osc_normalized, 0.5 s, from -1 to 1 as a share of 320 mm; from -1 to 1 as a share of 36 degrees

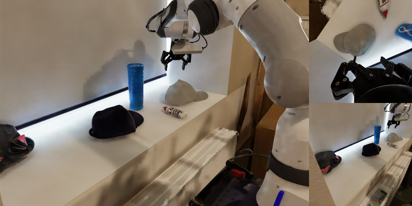R 673 -504 168, 26 -19 -94, 63 77 2, 88. Camera -60 630 497, 57 -74 -35, -80 -60 0

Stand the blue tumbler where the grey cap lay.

[0.035, 0.412, 0.209, -0.145, -0.228, 0.254, -1.00]
